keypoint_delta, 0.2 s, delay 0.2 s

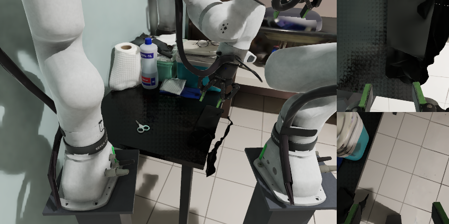R 423 219 885, -1 90 44, 100 0 2, 91. L 149 463 714, -26 97 1, 92 25 -29, 55. Camera 613, 0 58 81, 100 0 0

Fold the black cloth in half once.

L496514500510499505517508494
